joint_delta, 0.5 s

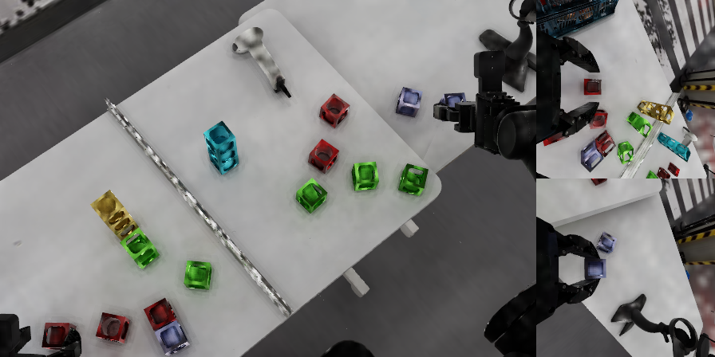R joints 4 -45 -12 -65 -59 36 -10, 364 -686 20, 46 -34 -82, -59 -81 0, 44. L joints -38 56 -60 -92 51 36 -9, 499 236 74, 43 -38 -82, -66 -75 0, 73. Camera 153 16 1167, 28 -23 -93, -64 -77 0

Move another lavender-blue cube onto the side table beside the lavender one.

R458513516564517480506456 L500500500500500500500501
